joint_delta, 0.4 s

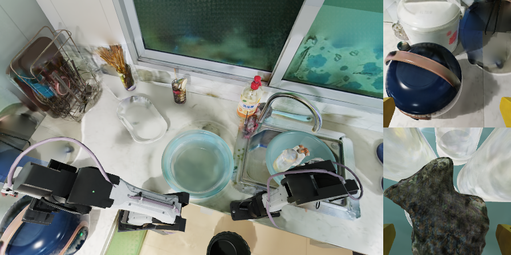R joints -84 94 39 -28 -31 -74, 113 -478 6, 53 -6 -84, -15 -99 -2, 89. L joints 77 53 94 -79 0 0, 41 420 395, 17 79 -60, 98 -21 0, 94. Camera -120 31 972, 49 -3 -87, -8 -100 -1

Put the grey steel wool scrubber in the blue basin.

R497430558376497497501 L500500500500500500501
